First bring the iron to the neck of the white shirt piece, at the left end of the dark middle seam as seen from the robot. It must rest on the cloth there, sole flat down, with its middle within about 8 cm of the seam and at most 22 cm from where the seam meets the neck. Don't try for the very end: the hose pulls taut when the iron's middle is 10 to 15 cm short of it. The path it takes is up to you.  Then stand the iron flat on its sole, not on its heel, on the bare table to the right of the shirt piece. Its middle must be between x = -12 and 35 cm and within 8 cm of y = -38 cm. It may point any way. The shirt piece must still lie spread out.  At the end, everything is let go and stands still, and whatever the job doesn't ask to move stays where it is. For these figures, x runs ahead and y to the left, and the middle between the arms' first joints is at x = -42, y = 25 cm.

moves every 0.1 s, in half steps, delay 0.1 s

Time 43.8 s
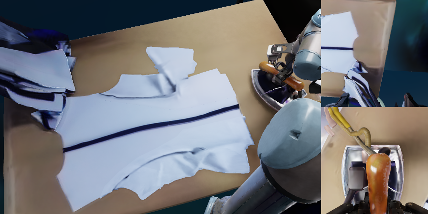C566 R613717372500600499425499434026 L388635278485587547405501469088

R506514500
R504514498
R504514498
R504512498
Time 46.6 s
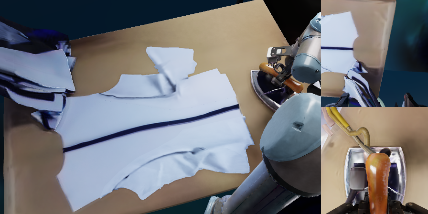C566 R615721373501600500425501434026 L388635278485587547405501469088

R496508494498500502533
R496508494498500502533
R496508494498500502533
R496506496498500502526
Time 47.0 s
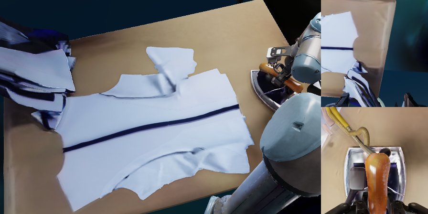C566 R615721373501600500425500434041 L388635278485587547405501469088

R496506496498500502510
R496506496
R498504496
R498502496
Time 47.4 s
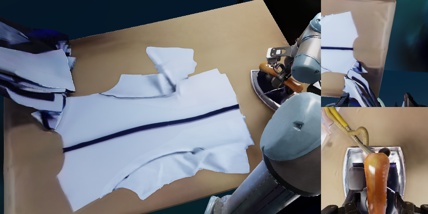C566 R614722373500600500425500434059 L388635278485587547405501469088

hold
hold
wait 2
R502486502502500500509
R502474502502500500509
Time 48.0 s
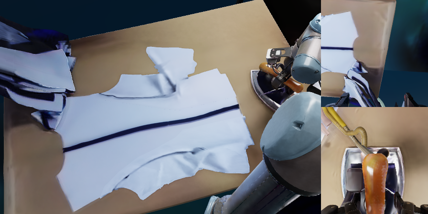C566 R614722372499600499425499434059 L388635278485587547405501469088

R502462502502500500509
R502454504502500500509
R502450504
R500448502
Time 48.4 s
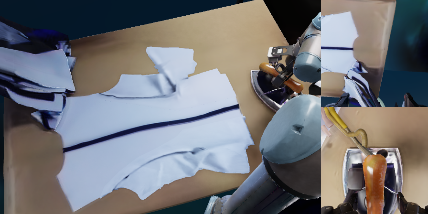C566 R614719372499600499425499434068 L388635278485587547405501469088

R500450502
R500450502500500498520
R500450502500500498520
R502448502500500498520
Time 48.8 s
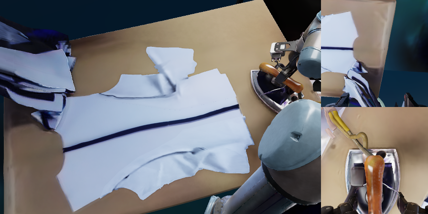C566 R614714372499600499425499434068 L388635278485587547405501469088

R500448502500500498520
R500446502500500500507
R500446502
R500450504
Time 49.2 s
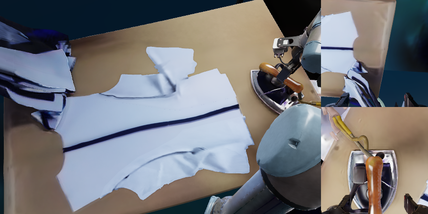C566 R614708372500600499425499434088 L388635278485587547405501469088

R500462504
R500474502
R500484502
R500490502
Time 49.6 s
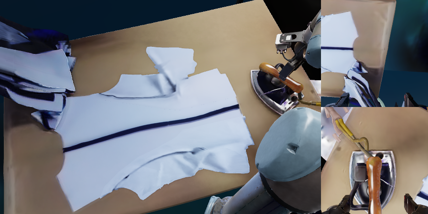C566 R614703372499600499425499434088 L388635278485587547405501469088

R500492502
R500494502
R500496502
hold
